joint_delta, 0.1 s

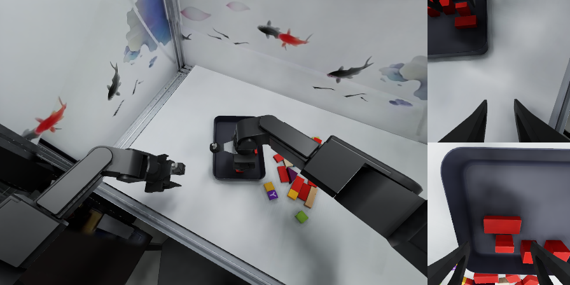R joints -32 14 55 -65 -21 49 74, 494 -72 68, -1 -2 -100, 100 1 -1, 74. L joints 10 -34 -33 91 8 -61 -29, 405 134 112, 6 -57 -82, -99 4 -10, 32. Torso joints 0. Base. Camera 218 24 682, 49 0 -87, 0 -100 0

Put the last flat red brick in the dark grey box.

R504541490452489520500501 L500500500500500500500501 B500500500
